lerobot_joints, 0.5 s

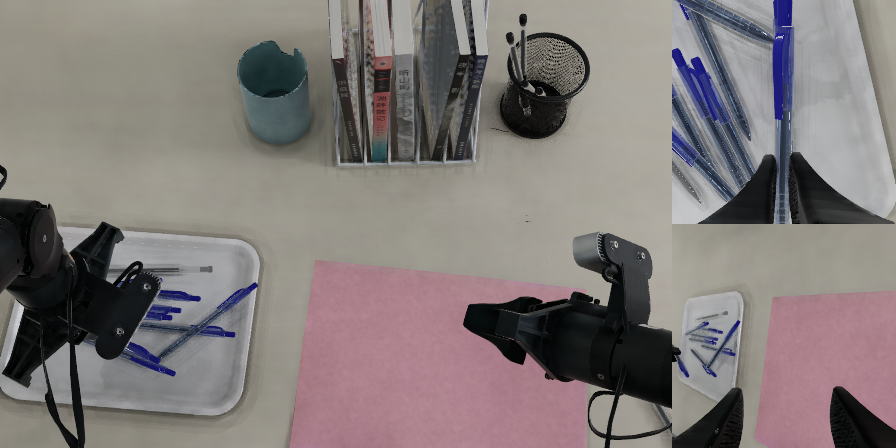R joints 6 69 -20 81 41 -50, 221 -133 134, 40 67 -62, 4 -70 -72, 47. L joints -8 92 -44 -2 48 110, 239 266 62, -2 0 -100, -90 43 2, 7. Camera 3 -4 853, 40 2 -92, 1 -100 -2
{"right_j1.pos": 5.9, "right_j2.pos": 68.6, "right_j3.pos": -19.9, "right_j4.pos": 80.7, "right_j5.pos": 40.7, "right_j6.pos": -49.8, "right_grip.pos": 47, "left_j1.pos": -7.8, "left_j2.pos": 91.7, "left_j3.pos": -43.9, "left_j4.pos": -2.0, "left_j5.pos": 47.8, "left_j6.pos": 110.5, "left_grip.pos": 7}

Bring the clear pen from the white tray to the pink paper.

{"right_j1.pos": 5.9, "right_j2.pos": 68.6, "right_j3.pos": -19.9, "right_j4.pos": 80.7, "right_j5.pos": 40.7, "right_j6.pos": -49.8, "right_grip.pos": 47, "left_j1.pos": -3.4, "left_j2.pos": 90.8, "left_j3.pos": -31.7, "left_j4.pos": -3.0, "left_j5.pos": 35.2, "left_j6.pos": 108.2, "left_grip.pos": 0}
